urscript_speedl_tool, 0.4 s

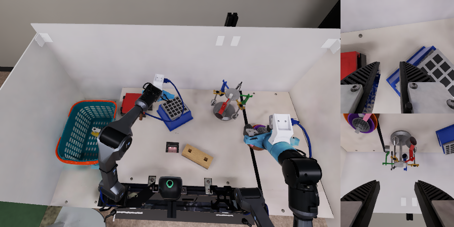R 326 595 283, 5 63 77, -100 2 5, 63. L -61 799 583, 8 83 56, 98 2 -17, 30. Camera 1077, -1 86 50, 100 1 0

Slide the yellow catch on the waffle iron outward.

speedl(in_tool([0.000, 0.000, 0.000, 0.00, 0.00, 0.00]), a=5) # right
rq_move(85) # right
speedl(in_tool([-0.037, -0.155, 0.014, 0.08, -0.18, -0.22]), a=5) # left
rq_move(176) # left
